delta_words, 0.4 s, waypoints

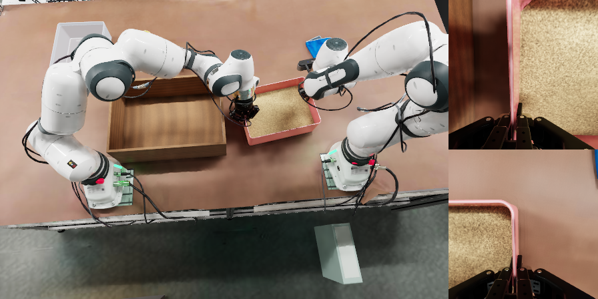R 368 1119 616, 0 100 -2, 97 0 24, 5. L 77 1119 491, 9 95 -31, 97 -1 26, 5. Camera 1187, -1 95 31, 100 1 0

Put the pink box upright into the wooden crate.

R left 12 up 51 away 9 tipaway 1 ccw 1 tipleft 1 close 5 L right 20 up 64 away 6 ccw 1 tipright 2 close 5
